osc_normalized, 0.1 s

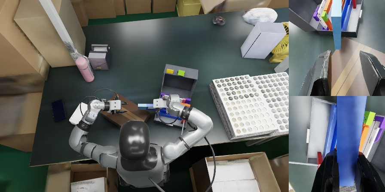R 285 -161 204, 27 5 -96, 96 -7 27, 17. L 277 76 238, 15 -82 -55, -95 3 -30, 36. Camera -131 -30 1120, 47 0 -88, -5 -100 -2

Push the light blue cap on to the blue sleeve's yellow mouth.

[-0.001, -0.042, 0.004, 0.000, 0.010, -0.019, 1.00, 0.000, 0.000, 0.000, 0.000, 0.000, 0.000, 0.09]
